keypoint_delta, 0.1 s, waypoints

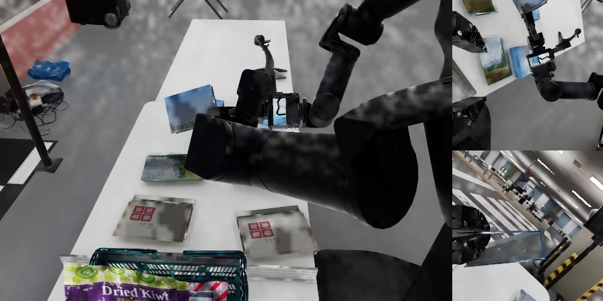R -40 615 942, -98 15 15, 21 71 67, 2. L 84 486 611, 36 60 72, 90 0 -44, 69. Camera 764, 0 63 78, 100 0 0

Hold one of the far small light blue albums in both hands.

R540491515503483427490467428 L501500500502500499494500501
